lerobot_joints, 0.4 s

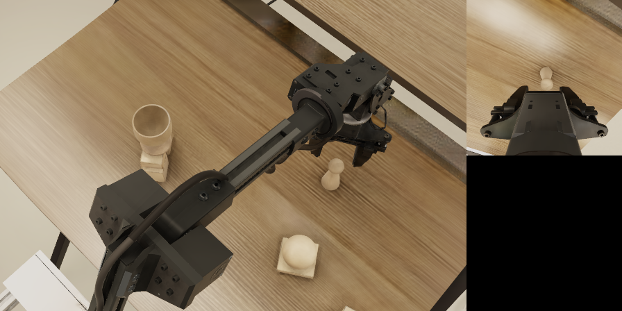R joints -2 29 -18 1 78 -29, 408 -16 92, 0 0 -100, 45 -89 0, 39. Camera 85 -139 748, 32 29 -90, 67 -74 0
{"j1.pos": -1.5, "j2.pos": 29.3, "j3.pos": -17.8, "j4.pos": 1.0, "j5.pos": 78.2, "j6.pos": -29.3, "grip.pos": 78}

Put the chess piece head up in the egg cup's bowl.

{"j1.pos": -2.2, "j2.pos": 29.9, "j3.pos": -16.4, "j4.pos": 1.5, "j5.pos": 76.5, "j6.pos": -29.1, "grip.pos": 78}
